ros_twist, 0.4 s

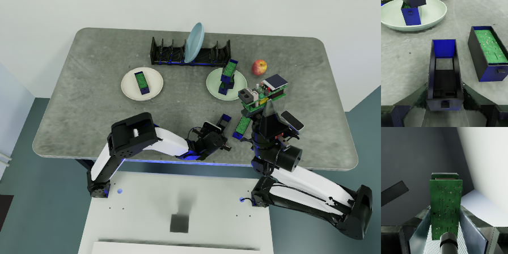R 104 -174 513, 23 27 93, 84 42 -33, 35. L 265 -140 33, 75 -41 -51, -48 -88 1, 40. Camera -187 -29 920, 47 1 -89, 5 -100 2

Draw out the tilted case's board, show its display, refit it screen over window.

right_twist: {linear: {x: 0.062, y: 0.011, z: -0.088}, angular: {x: -0.41, y: 0.26, z: -0.10}}
right_gripper: {position: 0.000}
left_twist: {linear: {x: 0.000, y: 0.001, z: 0.001}, angular: {x: 0.00, y: 0.00, z: 0.00}}
left_gripper: {position: 0.064}
